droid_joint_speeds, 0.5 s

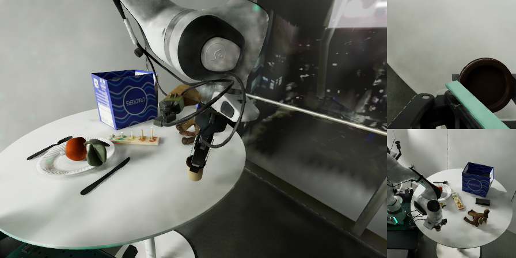R joints 0 -9 -30 -140 7 125 43, 390 -187 93, -2 22 -98, 98 22 3, 51. Camera 34 -317 374, 83 33 -44, 39 -92 4

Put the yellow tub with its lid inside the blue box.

[-0.02, -0.01, 0.02, 0.00, -0.01, 0.00, 0.01, 0.88]
